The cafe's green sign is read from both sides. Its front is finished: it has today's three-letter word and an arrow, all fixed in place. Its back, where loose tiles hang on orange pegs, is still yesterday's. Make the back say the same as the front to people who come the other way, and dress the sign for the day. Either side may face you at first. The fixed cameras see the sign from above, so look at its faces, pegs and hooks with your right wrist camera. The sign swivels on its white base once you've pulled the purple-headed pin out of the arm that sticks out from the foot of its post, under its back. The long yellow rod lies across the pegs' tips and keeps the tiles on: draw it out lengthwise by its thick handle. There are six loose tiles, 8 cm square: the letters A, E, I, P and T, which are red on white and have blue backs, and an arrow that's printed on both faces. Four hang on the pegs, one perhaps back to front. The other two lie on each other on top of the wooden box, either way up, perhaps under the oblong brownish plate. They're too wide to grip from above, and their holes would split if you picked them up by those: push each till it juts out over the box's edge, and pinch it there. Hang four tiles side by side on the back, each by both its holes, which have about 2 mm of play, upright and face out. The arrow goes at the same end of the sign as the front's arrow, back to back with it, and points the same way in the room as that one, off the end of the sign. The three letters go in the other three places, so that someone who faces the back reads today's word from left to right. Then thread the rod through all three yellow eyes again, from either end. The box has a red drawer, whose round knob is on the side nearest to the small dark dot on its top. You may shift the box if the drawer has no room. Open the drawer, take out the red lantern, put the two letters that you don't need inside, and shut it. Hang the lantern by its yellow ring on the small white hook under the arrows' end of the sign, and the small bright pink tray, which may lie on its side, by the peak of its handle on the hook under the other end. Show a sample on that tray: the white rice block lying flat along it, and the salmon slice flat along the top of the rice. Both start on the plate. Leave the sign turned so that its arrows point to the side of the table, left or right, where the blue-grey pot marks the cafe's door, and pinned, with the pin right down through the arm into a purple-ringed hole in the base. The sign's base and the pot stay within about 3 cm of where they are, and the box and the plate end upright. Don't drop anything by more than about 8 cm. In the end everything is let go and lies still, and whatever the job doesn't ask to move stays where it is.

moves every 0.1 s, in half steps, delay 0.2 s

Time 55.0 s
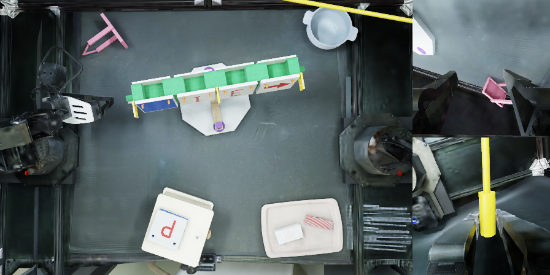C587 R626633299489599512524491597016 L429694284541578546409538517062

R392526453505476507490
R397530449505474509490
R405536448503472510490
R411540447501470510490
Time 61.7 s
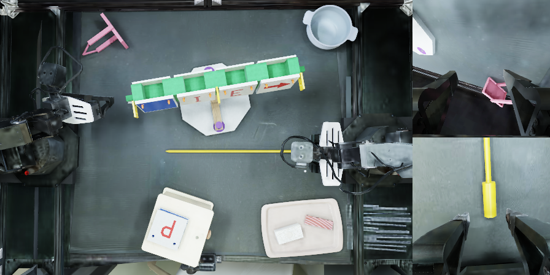C587 R567706247478598500503501600039 L429694284541578546409538517062

R380474401509512513506
R380476397512510521506
R382476393513510526500
R387476390513508531500
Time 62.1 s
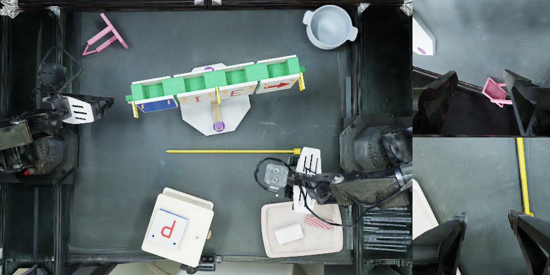C587 R547701231475597506518499598045 L429694284541578546409538517062

R389476388513506533500
R389474384512504541500
R394474382511504545500
R397472385509504551500
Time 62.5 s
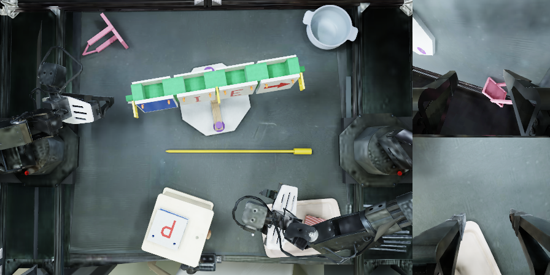C587 R529699212460590516527495596047 L429694284541578546409538517062

R399472387505504553500
R410488432502502536500
R420506476502500520500
R446500500499500510500
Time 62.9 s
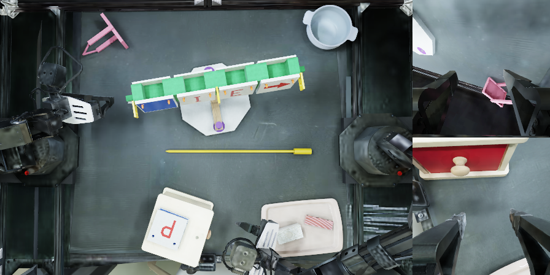C587 R513698193439576522532498595047 L429694284541578546409538517062

R465488506497502508500
R480478502497502506500
R484476496497500506500
R486476497497502506500
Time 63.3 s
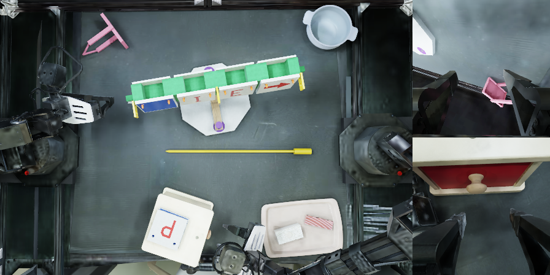C587 R506702192436573523532498595047 L429694284541578546409538517062

R486476499497500506500
R488476499
R488478499
R488478499
R488476501
R488476501
R488476501
R488476501
R488476501
R488478499
R492482499
R494486499
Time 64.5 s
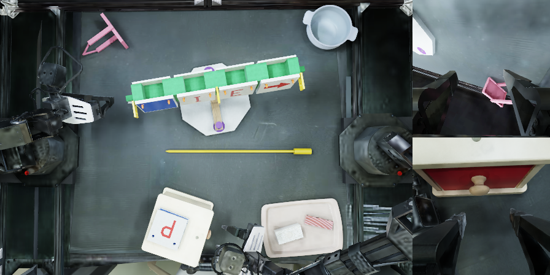C587 R505701192435572523531498595047 L429694284541578546409538517062

R496486498
R494486499
R496486500
R496486500
R496486500
R496488500
R496488500
R496490500
R498494502
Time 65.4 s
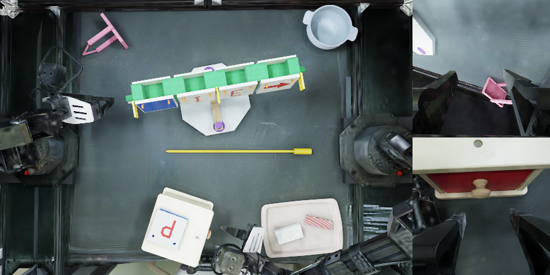C587 R505700192434572522531499595047 L429694284541578546409538517062

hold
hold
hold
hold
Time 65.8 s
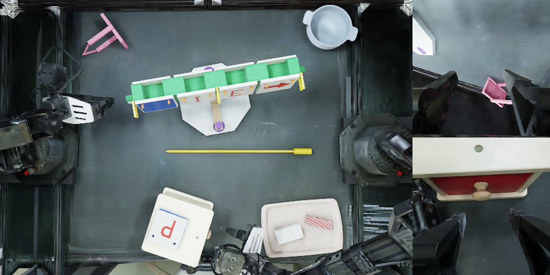C587 R504699192434571522531500595047 L429694284541578546409538517062

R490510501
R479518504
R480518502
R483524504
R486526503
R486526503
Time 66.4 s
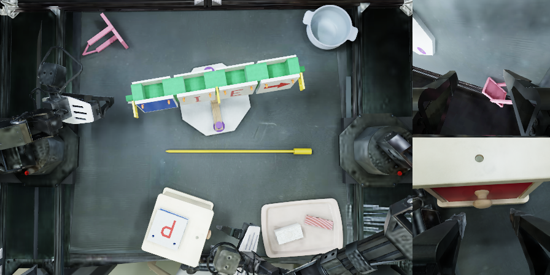C587 R501699192433571522532500595047 L429694284541578546409538517062

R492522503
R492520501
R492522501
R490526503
